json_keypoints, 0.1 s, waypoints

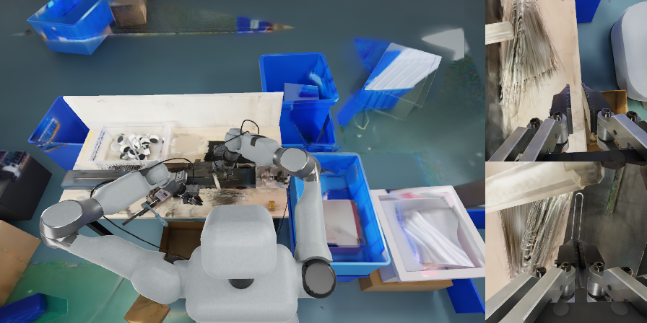R 544 97 77, -7 20 -98, 98 18 -3, 5. L 390 202 123, 0 -44 -90, -100 0 0, 12. Camera -157 -23 1263, 56 2 -83, 0 -100 -3
{"right": {"points": [552.3, 73.3, 194.1, 532.0, 94.5, 77.0, 556.7, 99.1, 76.3]}, "left": {"points": [390.1, 254.5, 230.6, 373.9, 202.0, 122.7, 405.8, 202.0, 122.7]}}

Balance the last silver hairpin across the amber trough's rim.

{"right": {"points": [552.6, 74.3, 196.5, 534.4, 96.5, 79.4, 555.7, 100.5, 78.9]}, "left": {"points": [390.2, 254.2, 230.4, 374.4, 201.8, 122.5, 405.5, 201.7, 122.5]}}
